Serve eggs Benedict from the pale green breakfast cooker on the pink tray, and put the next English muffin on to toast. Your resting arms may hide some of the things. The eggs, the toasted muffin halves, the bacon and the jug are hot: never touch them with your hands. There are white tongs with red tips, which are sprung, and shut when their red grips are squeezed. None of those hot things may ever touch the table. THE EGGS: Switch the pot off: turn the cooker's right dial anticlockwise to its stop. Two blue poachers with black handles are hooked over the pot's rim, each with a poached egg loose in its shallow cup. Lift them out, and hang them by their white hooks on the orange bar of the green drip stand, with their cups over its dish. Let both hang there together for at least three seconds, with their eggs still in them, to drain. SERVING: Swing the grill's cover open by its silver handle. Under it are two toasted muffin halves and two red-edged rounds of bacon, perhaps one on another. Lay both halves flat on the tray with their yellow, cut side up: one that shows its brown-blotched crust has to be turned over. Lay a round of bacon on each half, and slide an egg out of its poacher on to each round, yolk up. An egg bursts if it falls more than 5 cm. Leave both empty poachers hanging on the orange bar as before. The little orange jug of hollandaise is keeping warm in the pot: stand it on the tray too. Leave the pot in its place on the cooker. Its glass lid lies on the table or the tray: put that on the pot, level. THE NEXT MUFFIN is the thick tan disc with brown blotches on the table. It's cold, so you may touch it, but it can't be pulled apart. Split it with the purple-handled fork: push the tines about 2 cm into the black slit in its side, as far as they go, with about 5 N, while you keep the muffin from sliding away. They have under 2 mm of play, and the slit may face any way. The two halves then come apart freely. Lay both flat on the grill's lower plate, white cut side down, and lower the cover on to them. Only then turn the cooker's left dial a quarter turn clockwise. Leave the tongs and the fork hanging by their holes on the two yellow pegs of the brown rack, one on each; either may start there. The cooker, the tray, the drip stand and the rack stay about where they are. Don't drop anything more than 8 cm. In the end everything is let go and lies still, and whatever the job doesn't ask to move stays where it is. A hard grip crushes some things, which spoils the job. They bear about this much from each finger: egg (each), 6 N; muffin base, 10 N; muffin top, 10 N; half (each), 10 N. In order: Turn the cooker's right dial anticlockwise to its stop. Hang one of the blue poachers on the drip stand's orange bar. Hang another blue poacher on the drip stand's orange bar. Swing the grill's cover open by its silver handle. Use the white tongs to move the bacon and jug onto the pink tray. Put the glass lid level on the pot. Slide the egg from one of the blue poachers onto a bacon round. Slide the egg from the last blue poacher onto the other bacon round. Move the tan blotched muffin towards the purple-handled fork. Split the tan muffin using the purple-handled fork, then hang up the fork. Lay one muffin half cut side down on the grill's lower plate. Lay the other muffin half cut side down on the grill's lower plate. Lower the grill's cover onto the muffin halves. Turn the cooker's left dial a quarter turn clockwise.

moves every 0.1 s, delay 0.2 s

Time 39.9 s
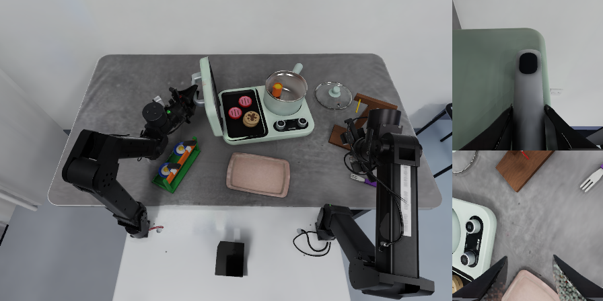C561 R588665339511587548532543416039 L475663399556492583488401499023

L497500501499498498524
L498500501500499499519
L501499499
L501498499
